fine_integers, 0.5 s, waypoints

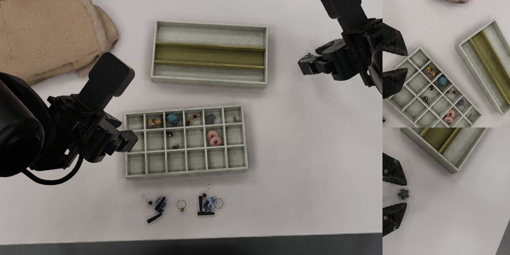R 544 -256 16, 38 22 -90, 50 -87 0, 30. L 393 117 76, 27 -25 -93, -66 -75 1, 22. Camera 157 3 943, 26 -1 -97, -4 -100 0
54396,-25562,1560,-28517,-7661,-6550,3004,39273,11665,7589,27632,-10375,5160,2185

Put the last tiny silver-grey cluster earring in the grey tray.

54324,-25562,2016,-28488,-7677,-6606,897,36890,18888,6592,28496,-8899,5181,2128
